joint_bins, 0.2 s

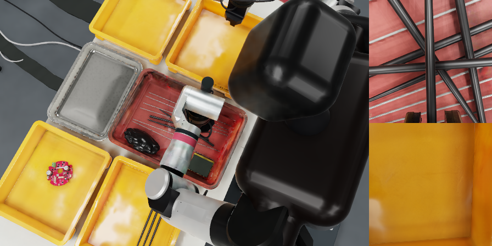R joints -12 -44 -20 -112 -45 108 -80, 252 -424 156, -1 -3 -100, -9 -100 3, 45. L joints -67 18 -72 -90 44 86 -72, 229 -41 57, 0 -1 -100, 97 -26 1, 17. Camera 166 204 1104, 9 -20 -97, -91 -42 0

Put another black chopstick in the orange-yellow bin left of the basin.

128 128 128 128 128 128 128 255 129 127 127 131 127 126 129 79
